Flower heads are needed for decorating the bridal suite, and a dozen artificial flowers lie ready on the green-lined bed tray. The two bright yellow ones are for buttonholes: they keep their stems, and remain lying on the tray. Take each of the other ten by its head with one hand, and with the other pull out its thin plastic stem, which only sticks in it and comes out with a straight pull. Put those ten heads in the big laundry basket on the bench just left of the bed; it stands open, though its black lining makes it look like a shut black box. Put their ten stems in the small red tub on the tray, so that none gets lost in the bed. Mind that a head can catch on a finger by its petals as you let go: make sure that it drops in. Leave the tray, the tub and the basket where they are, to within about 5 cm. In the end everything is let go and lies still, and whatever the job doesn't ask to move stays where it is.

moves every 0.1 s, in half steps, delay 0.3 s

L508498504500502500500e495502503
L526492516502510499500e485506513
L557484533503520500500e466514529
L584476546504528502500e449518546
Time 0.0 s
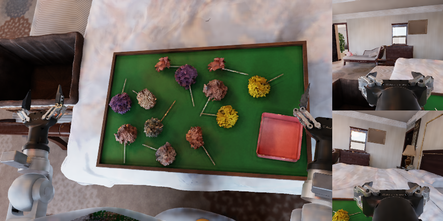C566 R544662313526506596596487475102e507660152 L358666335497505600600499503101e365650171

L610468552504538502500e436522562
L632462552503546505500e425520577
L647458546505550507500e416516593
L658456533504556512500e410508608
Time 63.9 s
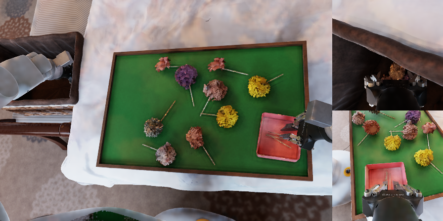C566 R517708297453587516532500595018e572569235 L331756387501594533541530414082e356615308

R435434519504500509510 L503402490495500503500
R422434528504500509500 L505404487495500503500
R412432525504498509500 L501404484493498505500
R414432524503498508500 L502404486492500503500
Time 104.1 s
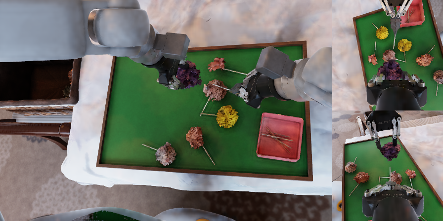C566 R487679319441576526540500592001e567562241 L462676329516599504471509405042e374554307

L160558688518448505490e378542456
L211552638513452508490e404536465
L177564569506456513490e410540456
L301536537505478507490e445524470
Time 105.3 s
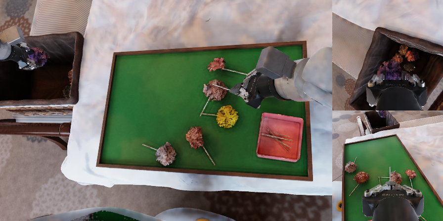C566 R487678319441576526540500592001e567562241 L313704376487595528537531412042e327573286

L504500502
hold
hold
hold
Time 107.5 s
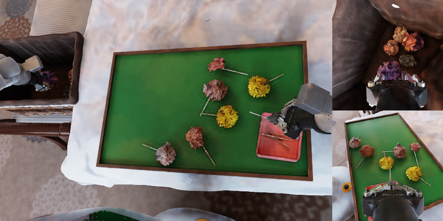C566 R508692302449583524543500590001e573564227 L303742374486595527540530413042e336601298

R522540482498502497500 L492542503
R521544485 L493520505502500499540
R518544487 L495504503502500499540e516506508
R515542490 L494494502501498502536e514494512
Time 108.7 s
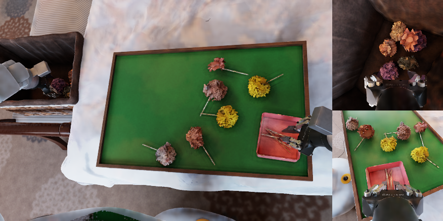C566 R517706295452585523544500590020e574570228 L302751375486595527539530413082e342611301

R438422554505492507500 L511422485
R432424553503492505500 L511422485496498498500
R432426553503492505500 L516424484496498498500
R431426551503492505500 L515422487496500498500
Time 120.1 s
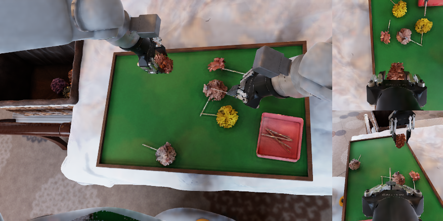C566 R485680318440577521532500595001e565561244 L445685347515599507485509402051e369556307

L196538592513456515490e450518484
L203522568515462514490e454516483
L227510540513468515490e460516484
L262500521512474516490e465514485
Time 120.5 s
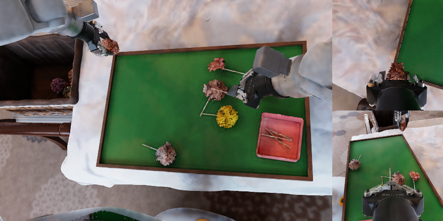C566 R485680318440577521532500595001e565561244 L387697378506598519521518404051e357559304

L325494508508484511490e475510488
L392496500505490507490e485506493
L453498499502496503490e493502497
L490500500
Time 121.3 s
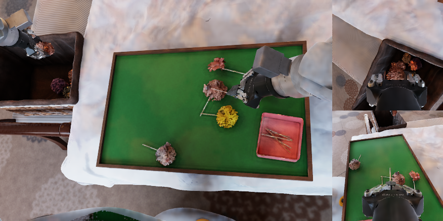C566 R485680318440577521532500595001e565561244 L328699386489595529539531413051e348563301

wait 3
R515508490 L500524500
R528516478499500498500 L502546499500500497490
R535520473498500497500 L505560497
R532516473499500496500 L503560500502500496490
R533516474499500496500 L507558503
R534518471498500497500 L503560498499500496490
R535518473498500497500 L506558501501500494490
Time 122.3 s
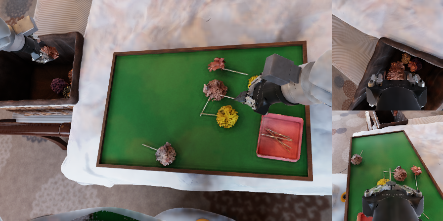C566 R490683313441578520531499595001e567562241 L327707386490595529539531413051e348569303

R535518473499502496500 L503558500
R533516474499502496500 L504558499501500494490
R532516473 L507558503
R533518474498500497500 L504558502500500497490
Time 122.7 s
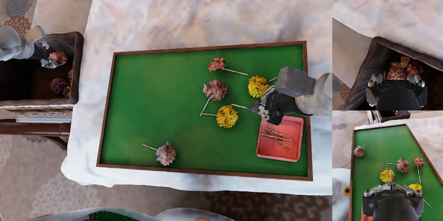C566 R497686308443580519531499595001e569562236 L328719386493595530540531414051e348578306

R535520473 L506558501502502496490
R532522475499500496500 L507558503
R533526477498502494500 L504558502500500497490
R528528478 L508558504502500496490
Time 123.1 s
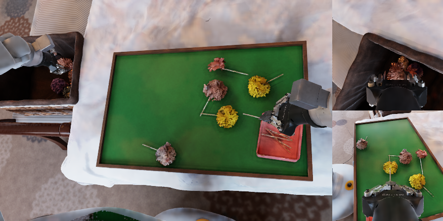C566 R503690303445581518531500595001e571563232 L328729386495595531541530414051e349587307

R527532479498500497500 L507558503502500496490
R526538482 L506554501500502497490
R523540484499500496500 L507548503500502497490
R521544485 L505526504500500497532
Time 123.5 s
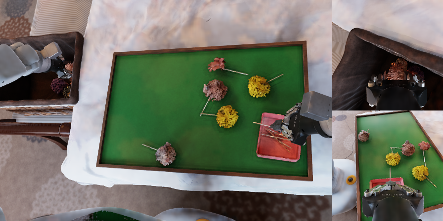C566 R510695297448583518531500595001e572564229 L329742387498595532541530414051e350600308

R516544484 L504508502500500497532
R514542488 L503498505502500499527
R510540490 L503498500500500500510
R507524495499502498520 L503498498
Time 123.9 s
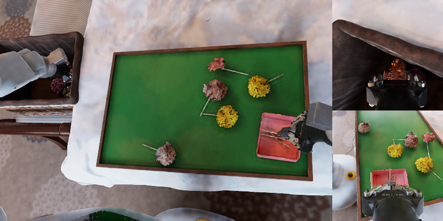C566 R514703294449584517531499595001e573567230 L329750386500595532541530414064e352609308

R502508499499500498520
R501480502501500502516 L502478499498506504500
R500460503501500504505 L499456498496514508500
R481440508502500506514 L503430500497522510500
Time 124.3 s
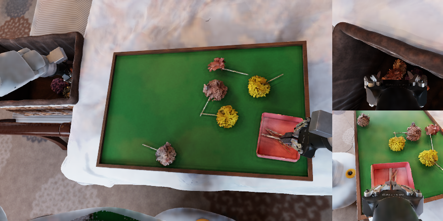C566 R516709292450585517531499595010e574570232 L330749387500594533541530414082e352607308

R463428514503500505513 L508420494494526512500e514412512
R438420517505500507509 L514416488494528512500e520406511
R422420518503500508500 L518416487492530513500
R413420519503500508500 L516416484491528511500
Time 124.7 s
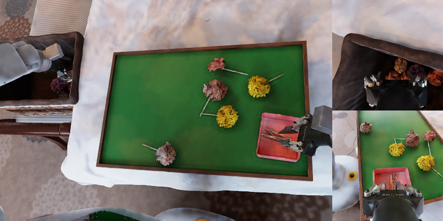C566 R513700293447583517531500595027e574567228 L329739387498595531528530409082e352598309

R412420521505498507500 L518414487492528510500
R413420519505498507500 L518414487492528510500
R415422518502498506500 L517416486492528510500
R415422518502498506500 L518416487492528510512
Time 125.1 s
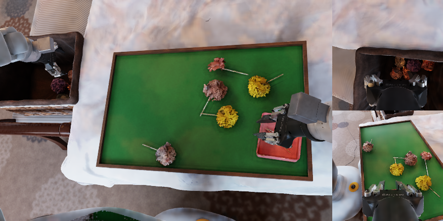C566 R498685296443580519532500595032e572561225 L332722384495596526506526404082e356580310

R416422520503498505500 L515416487492528510512
R449454511 L511450492495516506509
R482484503 L505482497
L501502494
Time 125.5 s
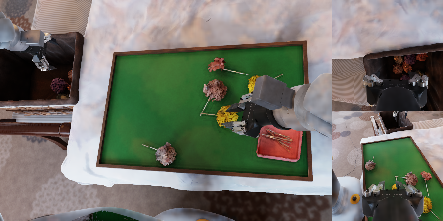C566 R481669300439577520532501595032e570556227 L335705381493597522484520403089e360565308

hold
hold
hold
L503502498e502498499
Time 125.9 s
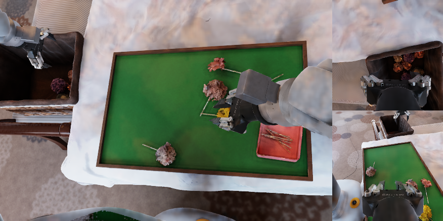C566 R477665301439576520531500595032e568554228 L335701381492597521479519404094e362561307

L513504494498506501500e503496500
L525506490498512501500e504494499
L541506488497518500500e504492499
L553508485494522499500e506492498
L565508481493526500500e509490499
L577510477493532500500e510488498
L589510474494538499500e512486499
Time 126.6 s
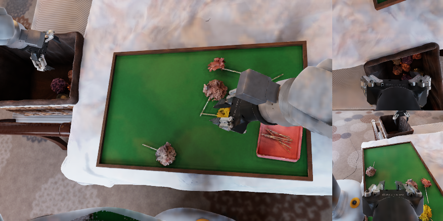C566 R477665301439576520531500595032e568554228 L339702379492598520472517406094e362560307

L598510465493542497500e513486498
L605508458492546499500e513484498
L609504453492550499500e515484497
L615502448490556497500e515484497
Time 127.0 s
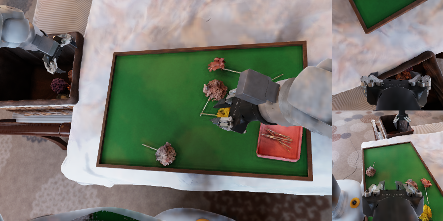C566 R477665301439576520531500595032e568554228 L354705373495599516447511416094e365558307

L619500443492558499500e515484497
L620496438493560497500e517482496
L624494430494564495500e518480495
L618490424495566496500e518480495
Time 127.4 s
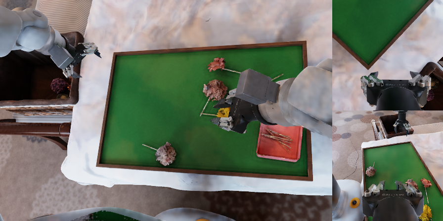C566 R477665301439576520531500595032e568554228 L372706364499599511423506437094e367555306

L615488417495568496500e517480493
L611484412495570496500e517480493
L605482409496572498500e517482493
L598478406498572497500e519480492
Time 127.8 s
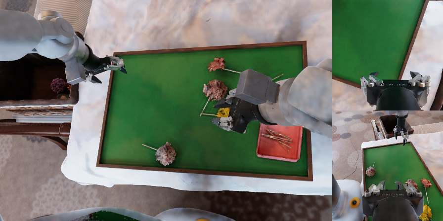C566 R477665301439576520531500595032e568554228 L397705348504600505401505484094e371551305

L590476405498570497500e519480492
L578476403498570497500e519480492
L572476405499570496500e516482491
L559474407500568497500e516482491
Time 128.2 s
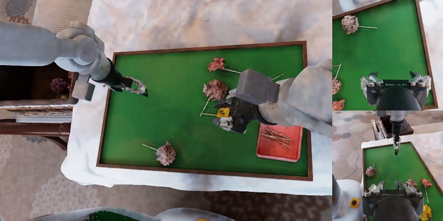C566 R477665301439576520531500595033e568554228 L416702331506600500407506535094e375548304

L551474410502566499500e516482491
L545476414502564499500e516484491
L538478419503562498500e514486492
L530478428503558498500e513486491
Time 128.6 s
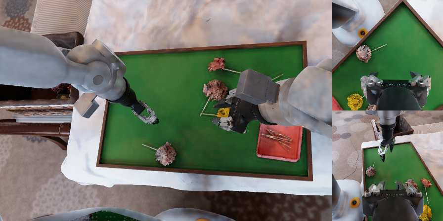C566 R477665301439576520531500595033e568554228 L428697313507600498435506576094e378544302

L523478432504552499500e513486491
L520480442504548499500e511488492
L516484447503544498500e510490493
L513486456503538498500e510490493
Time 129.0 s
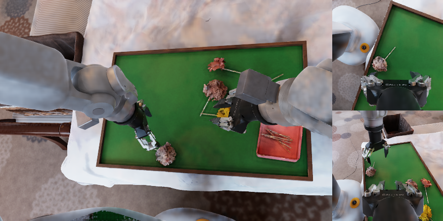C566 R477665301439576520531500595033e568554228 L433694300506600497469504595094e381542301

L508488463504532499500e508492494
L506488471504524499500e507494495
L507492478502518499500e505494497
L505494489502512499500e503496498
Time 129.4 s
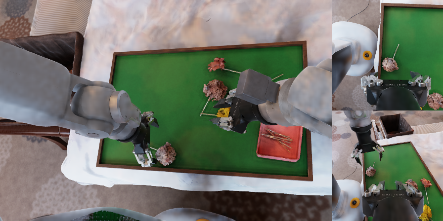C566 R477665301439576520531500595033e568554228 L436690289506600499503501600094e383539300

L502496496e502498499
L503498498
hold
hold
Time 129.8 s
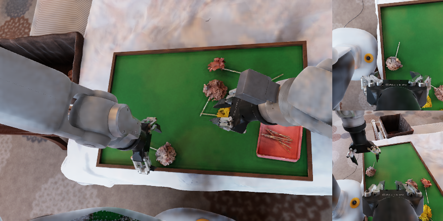C566 R477665301439576520531500595033e568554228 L437689286506600500514499599094e384539299

hold
hold
L490520500500504500495
L483544500500510500495
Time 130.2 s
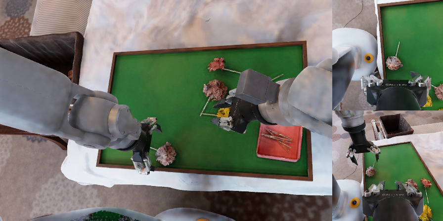C566 R477665301439576520531500595033e568554228 L437689286507600500514499599094e384538299

L483558497498510501500
L493560500500508503500
L500560500
L502560499e510566539
L502552499e495564535
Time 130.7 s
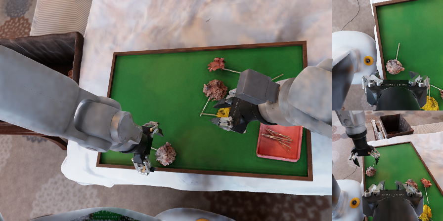C566 R477665301439576520531500595033e568554228 L435697286507600500521498598090e387545304

L503542498
L504522502499500498460
L502508503499500498460
L500502503500500500460
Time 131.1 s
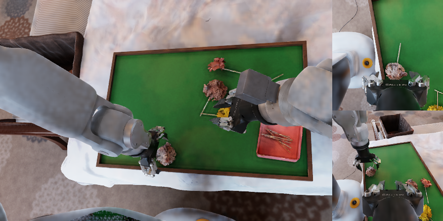C566 R477665301439576520531500595033e568554228 L436708285506600500522499598090e390555310

L498502501500498500460e488508504
L498500501500498500460e485510503
L501500502500500500460
L500478503500500500460
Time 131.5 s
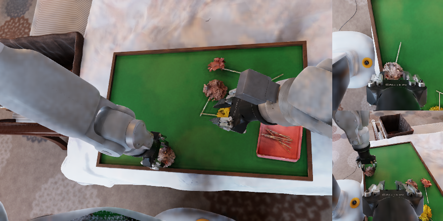C566 R477665301439576520531500595033e568554228 L436710286506600500522499598048e390558311

L497456502500500500460
L504426512503494498490
L508410519502486496490
L527412545503480493490e472422446
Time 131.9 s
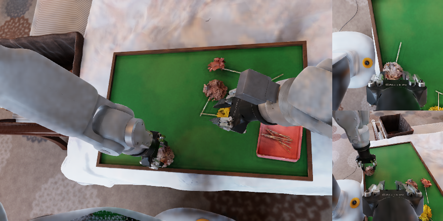C566 R477665301439576520531500595033e568554228 L436709286506600499522499598047e388558311

L540424567504474492490e490432451
L547434587505472494490
L549438587504472492490
L550440585504474492490
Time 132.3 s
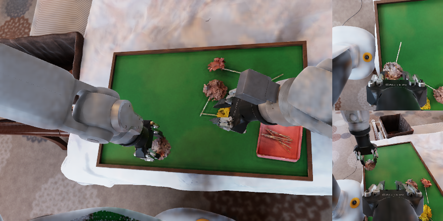C566 R477665301439576520531500595033e568554228 L439691291509600500510499599047e381543302

L546442580504474492490e516466471
L529464548497440492490e521472478
L506488523489404495490
L492502503483392497490
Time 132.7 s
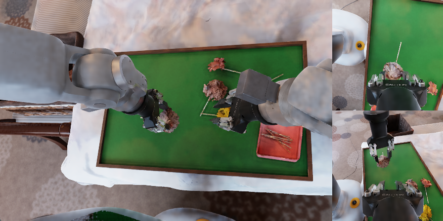C566 R477665301439576520531500595033e568554228 L448679306513599504491497600047e380536297

L495500503483392497490
L493500505483388497490
L495500503483388497490e478514511
L496500501485392496490e462524519
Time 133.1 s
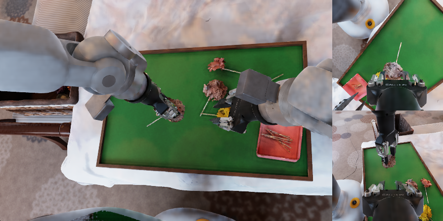C566 R477665301439576520531500595033e568554228 L452676309515599505431507572047e383532294

L503500493481396491490
L501500492483396493490
L500500493483396493490
L503500490483396493490
